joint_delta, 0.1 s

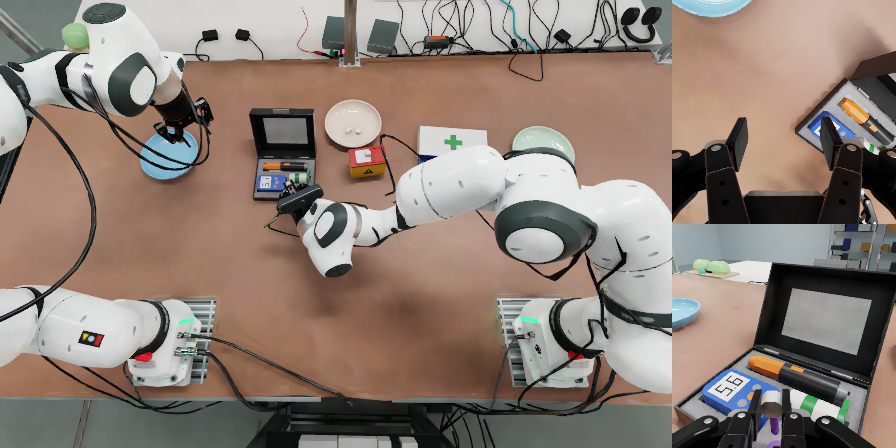R joints 48 57 26 -89 -130 124 135, 411 197 82, 83 43 -35, 46 -89 -1, 20. L joints -13 -3 2 -133 0 130 -49, 489 426 231, 0 0 -100, 61 -79 0, 61. Camera -11 32 940, 33 2 -95, -1 -100 -3

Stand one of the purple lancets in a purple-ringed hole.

R500499500496501499496480 L500500500500500500500499
